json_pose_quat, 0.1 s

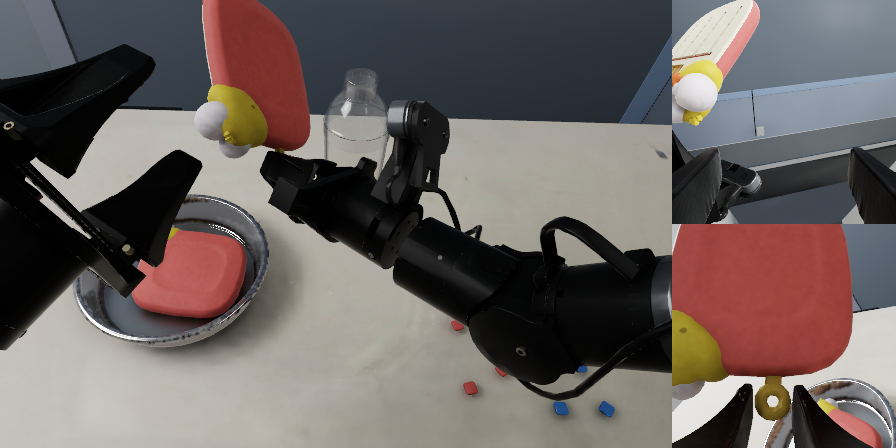R 313 50 245, 63 78 -4, 59 -51 -63, 21. L 214 110 353, 83 -52 23, -23 7 97, 75. Camera 0 7 509, 68 -2 -73, 3 -100 4
{"right": {"position": [0.313, 0.050, 0.245], "rotation": [0.489, -0.718, -0.079, -0.489], "gripper": 0.021}, "left": {"position": [0.214, 0.110, 0.353], "rotation": [0.674, 0.552, 0.283, 0.402], "gripper": 0.075}}

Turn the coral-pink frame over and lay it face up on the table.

{"right": {"position": [0.296, 0.041, 0.265], "rotation": [0.536, -0.686, -0.054, -0.488], "gripper": 0.000}, "left": {"position": [0.211, 0.102, 0.343], "rotation": [0.693, 0.540, 0.316, 0.357], "gripper": 0.070}}
